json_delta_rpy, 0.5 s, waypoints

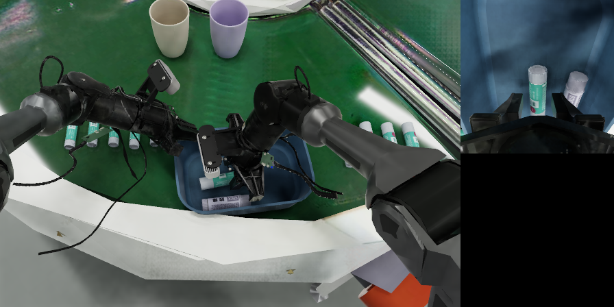R 334 -54 44, -5 26 -96, -98 -20 -1, 35. L 402 24 67, 10 -79 -61, 87 37 -33, 3. Camera 3 2 730, 47 -7 -88, -3 -100 6

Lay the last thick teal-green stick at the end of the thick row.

{"right": {"position": {"x": -1.8, "y": -0.7, "z": -17.3}, "rotation": {"roll": -0.3, "pitch": 0.1, "yaw": 0.0}}, "left": {"position": {"x": 0.4, "y": 0.0, "z": 0.0}, "rotation": {"roll": 0.3, "pitch": 0.2, "yaw": -0.3}, "grip": 0.00}}
